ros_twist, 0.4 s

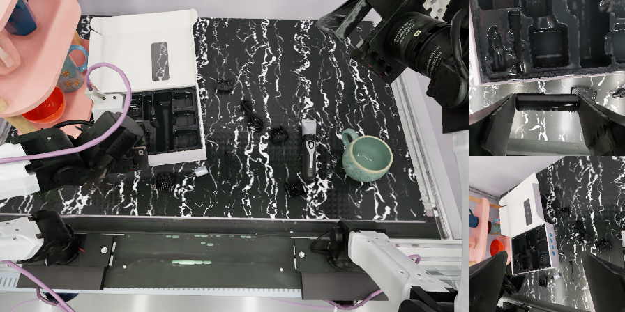R 273 -233 391, 87 32 -38, 0 -77 -64, 86. L 200 179 110, 68 5 -73, 8 -100 0, 68. Camera -103 -67 724, 45 0 -90, 2 -100 1

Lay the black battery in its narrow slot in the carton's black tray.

right_twist: {linear: {x: 0.000, y: 0.000, z: 0.000}, angular: {x: 0.00, y: 0.00, z: 0.00}}
right_gripper: {position: 0.086}
left_twist: {linear: {x: 0.063, y: -0.015, z: 0.030}, angular: {x: 0.23, y: 0.35, z: -0.61}}
left_gripper: {position: 0.027}
